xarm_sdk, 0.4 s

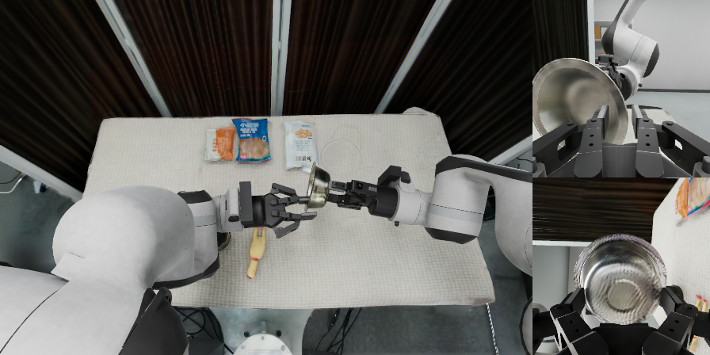R 489 -102 199, 9 100 -1, 7 -1 -100, 83. L 439 -54 203, 17 -98 0, -98 -17 1, 27. Camera 205 28 878, 41 3 -91, 10 -99 1
right.set_servo_cartesian([488.9, -102.1, 199.4, -90.5, -3.8, -5.4])
right.set_gripper_position(829)
left.set_servo_cartesian([439.5, -53.8, 202.9, 60.5, -89.6, 39.4])
left.set_gripper_position(275)

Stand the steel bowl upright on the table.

right.set_servo_cartesian([489.3, -102.6, 199.3, -90.6, -3.8, -5.5])
right.set_gripper_position(727)
left.set_servo_cartesian([439.2, -52.3, 202.9, 34.5, -89.7, 65.3])
left.set_gripper_position(3)
